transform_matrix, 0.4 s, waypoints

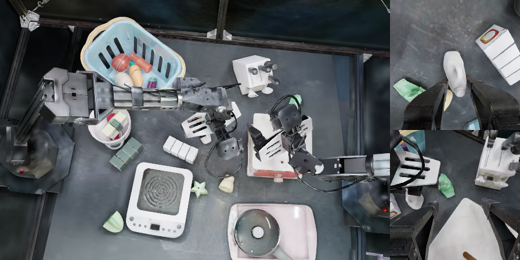R 134 -120 145, 65 55 -52, 63 -78 -4, 57. L 119 15 52, -6 9 -99, -53 84 11, 22. Camera -190 22 1062, 29 2 -96, 11 -99 1
right matrix: 0.425 0.630 0.650 0.134 0.307 -0.776 0.551 -0.120 0.852 -0.035 -0.523 0.145; gripper: 0.057
left matrix: -0.848 -0.526 -0.063 0.119 -0.530 0.843 0.094 0.015 0.003 0.114 -0.994 0.052; gripper: 0.022

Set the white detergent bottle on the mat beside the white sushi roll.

right matrix: 0.425 0.629 0.651 0.134 0.305 -0.777 0.551 -0.119 0.852 -0.036 -0.523 0.145
left matrix: -0.848 -0.527 -0.063 0.118 -0.530 0.841 0.103 0.019 -0.001 0.121 -0.993 0.050; gripper: 0.040
